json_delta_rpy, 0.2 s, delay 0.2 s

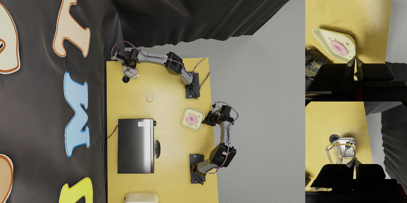R 431 -454 93, 31 -10 -95, -30 -95 0, 3. L -81 -26 26, 38 -15 -91, -85 34 -41, 3. Camera 294 -48 1384, 0 -11 -99, -100 4 0

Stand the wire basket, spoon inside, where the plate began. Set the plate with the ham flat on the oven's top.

{"right": {"position": {"x": -0.1, "y": -0.7, "z": 8.8}, "rotation": {"roll": 0.0, "pitch": -0.1, "yaw": 0.0}, "grip": 0.00}, "left": {"position": {"x": -1.2, "y": 0.2, "z": 9.8}, "rotation": {"roll": 0.1, "pitch": 0.7, "yaw": 0.1}, "grip": 0.00}}
